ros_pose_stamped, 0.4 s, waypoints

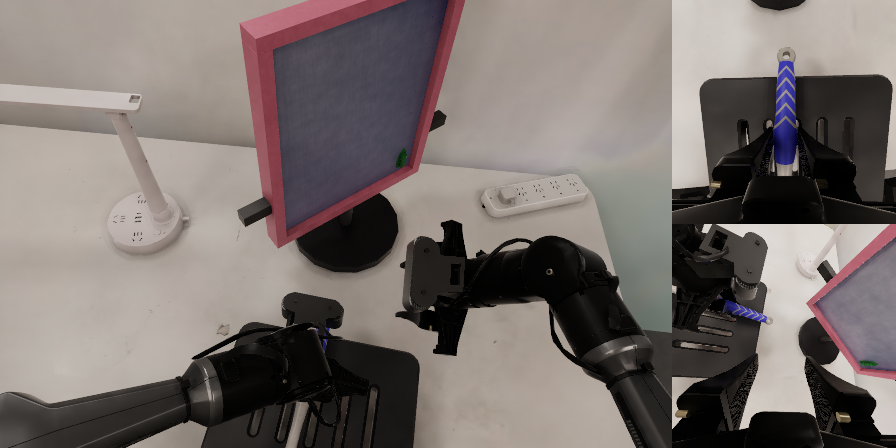R 313 -93 249, 26 55 -79, 95 -1 30, 60. L 218 28 132, 26 -4 -97, -9 -100 1, 29. Camera 9 -3 805, 58 3 -81, 11 -99 4
right_pose: {position: {x: 0.3131, y: -0.0932, z: 0.2486}, orientation: {x: -0.643, y: -0.696, z: -0.306, w: 0.095}}
right_gripper: {position: 0.0600}
left_pose: {position: {x: 0.2176, y: 0.0282, z: 0.1320}, orientation: {x: 0.990, y: -0.046, z: 0.131, w: 0.013}}
left_gripper: {position: 0.0292}

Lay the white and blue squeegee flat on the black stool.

right_pose: {position: {x: 0.3132, y: -0.0932, z: 0.2485}, orientation: {x: -0.643, y: -0.696, z: -0.306, w: 0.096}}
right_gripper: {position: 0.0603}
left_pose: {position: {x: 0.2185, y: 0.0320, z: 0.1196}, orientation: {x: 0.991, y: 0.014, z: 0.130, w: 0.006}}
left_gripper: {position: 0.0000}
